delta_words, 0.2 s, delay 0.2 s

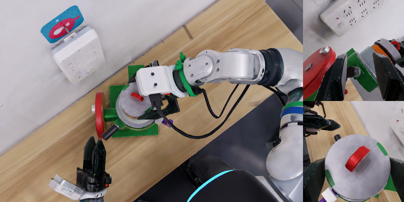R -27 782 172, -77 60 -21, -26 1 97, 71. L -120 844 86, 7 -30 95, 56 -78 -28, 31. Camera 1050, 0 98 21, 100 0 0

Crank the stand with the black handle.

R right 0 tipaway 0 close 12 L right 7 down 13 near 5 tipnear 2 ccw 11 tipright 16 close 1
